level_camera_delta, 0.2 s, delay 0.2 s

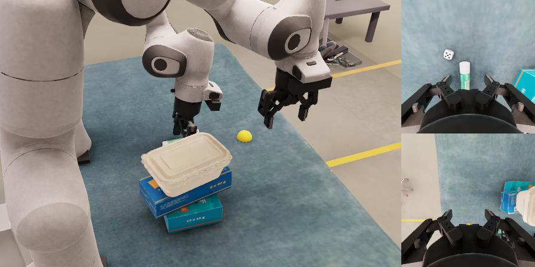R 210 593 826, 0 100 0, -93 0 -37, 85. L -52 762 956, -17 98 -8, 31 -3 -95, 85. Camera 783, 0 61 79, 100 -1 0

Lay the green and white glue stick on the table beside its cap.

R499500500500500500501 L495493512503500500501
